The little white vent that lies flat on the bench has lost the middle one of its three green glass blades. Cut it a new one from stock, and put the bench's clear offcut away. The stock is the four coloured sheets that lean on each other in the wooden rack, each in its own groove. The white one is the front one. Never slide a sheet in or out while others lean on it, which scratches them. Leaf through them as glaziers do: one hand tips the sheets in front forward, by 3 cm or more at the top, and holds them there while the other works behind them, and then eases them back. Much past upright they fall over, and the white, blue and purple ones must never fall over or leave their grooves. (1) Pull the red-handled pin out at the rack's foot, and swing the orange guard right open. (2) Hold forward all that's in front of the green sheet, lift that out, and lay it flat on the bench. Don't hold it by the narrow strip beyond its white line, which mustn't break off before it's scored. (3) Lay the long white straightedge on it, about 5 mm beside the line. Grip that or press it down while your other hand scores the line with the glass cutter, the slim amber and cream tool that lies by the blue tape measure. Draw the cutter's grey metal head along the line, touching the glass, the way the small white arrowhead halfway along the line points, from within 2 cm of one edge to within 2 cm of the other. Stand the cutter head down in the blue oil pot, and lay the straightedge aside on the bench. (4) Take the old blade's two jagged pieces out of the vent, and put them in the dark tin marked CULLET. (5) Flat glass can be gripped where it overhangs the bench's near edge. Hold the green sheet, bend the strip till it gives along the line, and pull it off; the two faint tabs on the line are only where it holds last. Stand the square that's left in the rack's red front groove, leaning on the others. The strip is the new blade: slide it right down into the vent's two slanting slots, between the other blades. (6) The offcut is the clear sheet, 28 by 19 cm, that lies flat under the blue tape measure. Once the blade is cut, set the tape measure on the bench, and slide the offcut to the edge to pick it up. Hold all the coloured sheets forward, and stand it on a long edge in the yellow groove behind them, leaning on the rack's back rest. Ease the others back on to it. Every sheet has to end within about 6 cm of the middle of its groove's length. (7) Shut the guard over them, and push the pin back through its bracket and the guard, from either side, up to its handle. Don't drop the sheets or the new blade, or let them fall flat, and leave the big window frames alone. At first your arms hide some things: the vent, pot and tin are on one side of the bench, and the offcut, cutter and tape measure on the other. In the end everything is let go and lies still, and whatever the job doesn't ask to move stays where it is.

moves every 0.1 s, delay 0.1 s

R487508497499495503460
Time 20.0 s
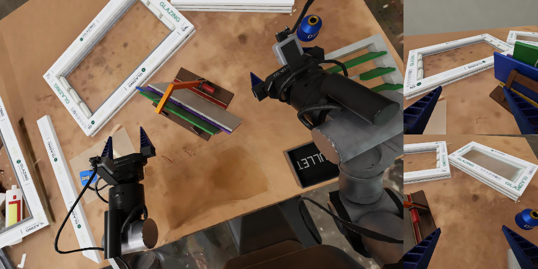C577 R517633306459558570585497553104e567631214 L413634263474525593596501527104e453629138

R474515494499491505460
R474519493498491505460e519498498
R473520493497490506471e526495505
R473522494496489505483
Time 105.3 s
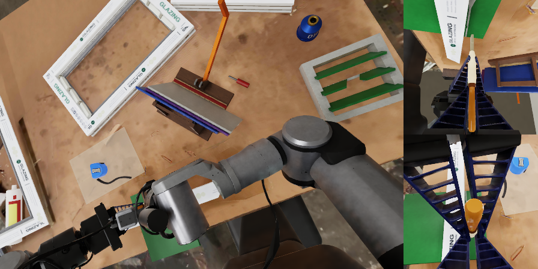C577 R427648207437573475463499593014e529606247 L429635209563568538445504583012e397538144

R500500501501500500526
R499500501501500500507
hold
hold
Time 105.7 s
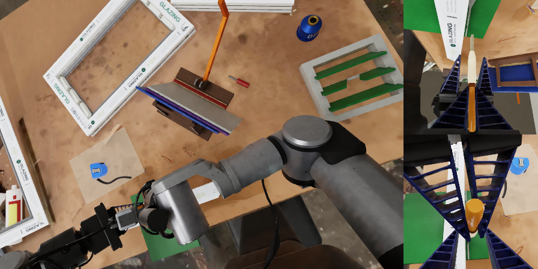C577 R427648207437573476463499593043e530606248 L429635209563568538445504583012e397538144

hold
R513501505
R525501509
R533506508499500500536
R534509503499500501536e534504512
R532512500499500501522e533504509 L486501494501496497490
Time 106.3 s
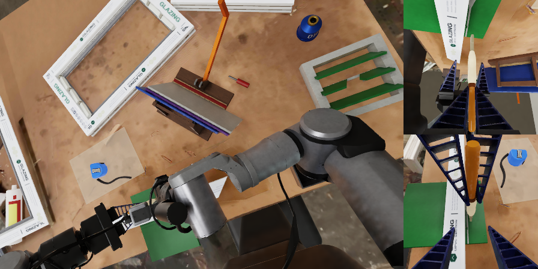C577 R437649211436573476463499593066e538607251 L429635209563568538445504583012e396538144

R529512497 L473502488501493495490
R524510497 L471506486499493495490
R524511497 L471504487500493495490
R526512498499500501500 L468503486501492494490
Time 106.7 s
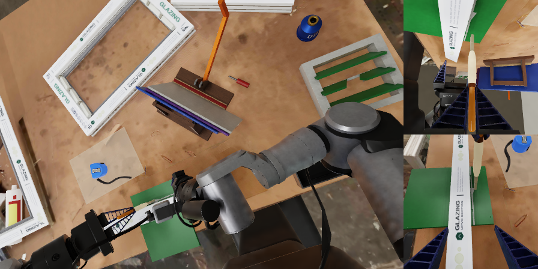C577 R448654211436573475462499593078e550609253 L420636205564563544439506579012e396540142

R524511497 L471504486500492495490
R524510497499500501500 L472504487500492495490
R524510497 L471503487500493495490
R523511498 L472504488500493496490
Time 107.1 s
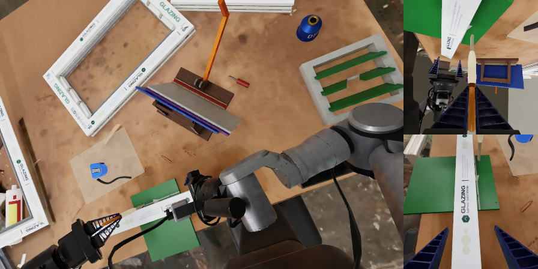C577 R458658210435572475463499593078e561611253 L409636200564557552432511572012e395546141

R513505498 L483503493500496497490
R505502499 L488503494500497497490
Re504503496 L487501494500497497490
L486501494500496498490
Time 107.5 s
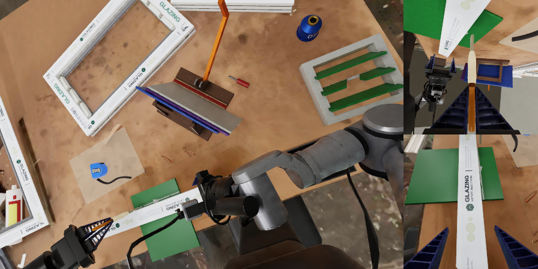C577 R463661210435572474462499593078e567611252 L401637196563554556428514568012e394552139

L489501495500497499490
L492502496500498498490
L493501497
L494501497500498499490
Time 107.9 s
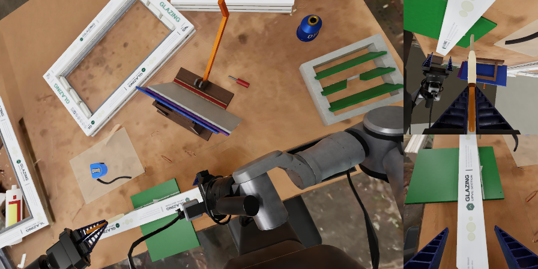C577 R463661210435572474463499593078e567612251 L397638195562552558426516565012e393555138

L494501498
L495501497500499499490
L495501497500499499490
L497501498
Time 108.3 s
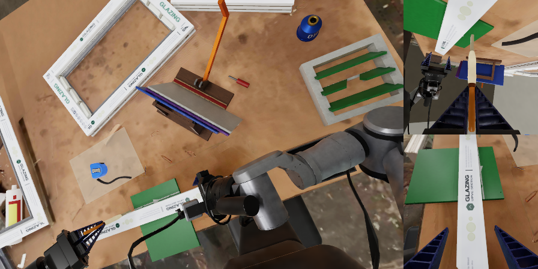C577 R463661210435572474463499593078e567612251 L395638194561552560424517563012e393557138

hold
hold
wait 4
R496507498
R493512497499500501500
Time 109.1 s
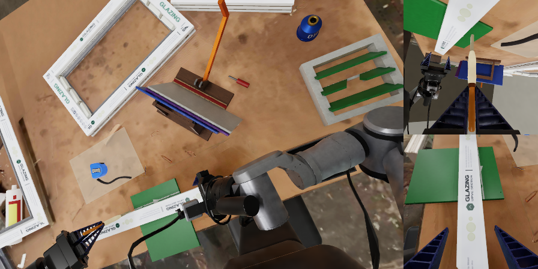C577 R463661210435571474463499593078e567612251 L394638193561551560424517563012e393558138

R494514496
R497511498
R497508498
R497508498
